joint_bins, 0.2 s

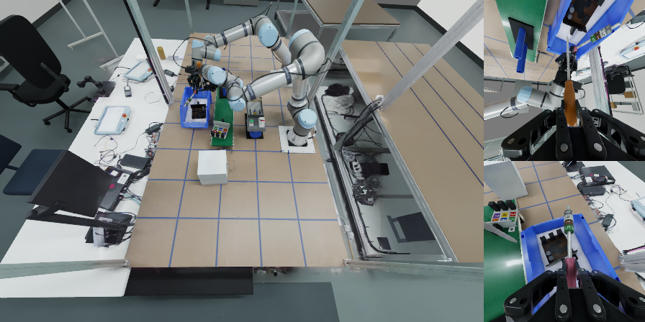R joints 103 -42 58 -124 -65 -53, 778 68 165, 16 47 -87, 94 -33 0, 20. L joints -77 -105 -97 -35 29 -126, 693 149 398, 45 -80 -41, 88 48 1, 24. Camera 461 1142 1032, -4 -49 -87, -100 0 5

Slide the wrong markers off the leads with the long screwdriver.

128 128 128 128 128 128 1 126 123 133 138 132 117 0
